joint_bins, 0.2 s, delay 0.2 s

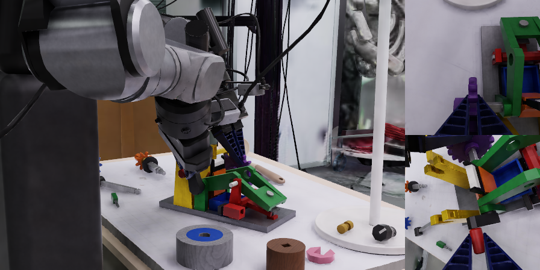R joints 8 -25 42 -117 -22 46 -57, 211 24 95, 38 60 -70, 18 -80 -58, 17. L joints -33 43 -50 -95 54 49 109, 363 74 87, 22 -48 -85, -90 -43 1, 11. Camera -261 -909 385, 47 86 -21, 88 -48 0

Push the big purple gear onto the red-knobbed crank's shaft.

128 126 127 127 126 128 128 0 115 119 123 135 123 148 117 0
